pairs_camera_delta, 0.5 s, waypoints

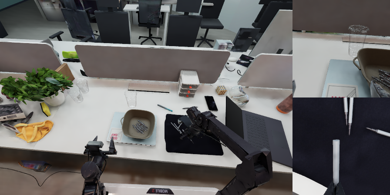R 259 236 814, -7 57 82, 87 -36 32, 4. L -229 225 722, 4 -73 69, 100 -2 -7, 86. Camera 859, 1 -66 -75

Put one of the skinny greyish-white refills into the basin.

R: position x=-144 y=-79 z=-29 rotation rx=+2.5 ry=+0.5 rz=+12.3 grip=-4 | L: position x=+0 y=+0 z=+0
